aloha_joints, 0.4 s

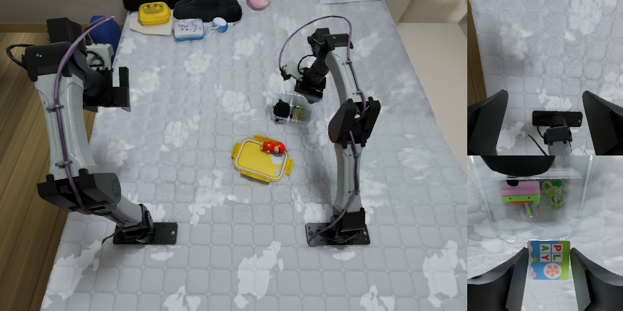R joints 6 141 146 -87 -9 -72, 486 -262 125, 12 17 -98, 98 -20 9, 48. L joints 12 88 112 -88 4 10, 279 363 313, 46 2 -89, 2 -100 -1, 87. Camera -169 36 889, 46 -1 -89, 0 -100 1
[0.209, 1.527, 1.963, -1.538, 0.077, 0.171, 1.00, 0.111, 2.462, 2.552, -1.514, -0.154, -1.250, 0.56]

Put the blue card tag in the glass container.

[0.209, 1.527, 1.963, -1.538, 0.077, 0.171, 1.00, 0.109, 2.523, 2.395, -1.380, -0.162, -1.242, 0.43]
